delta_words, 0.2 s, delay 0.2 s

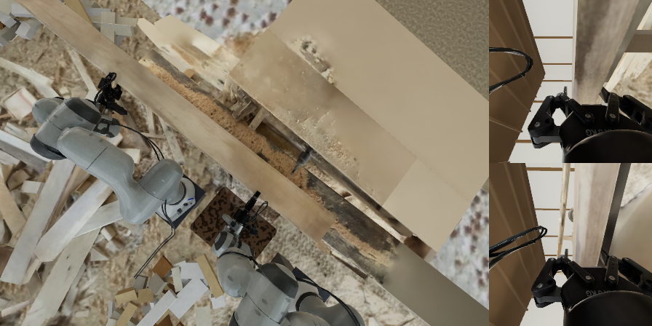R 65 1061 4, 57 0 82, 0 100 -1, 75. L -688 1066 612, 31 -1 95, 0 100 1, 76. Camera 1094, 0 99 14, 100 0 0

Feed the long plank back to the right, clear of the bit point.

R left 40 down 2 away 32 tipaway 0 close 1 L left 26 down 2 away 18 tipaway 0 close 1
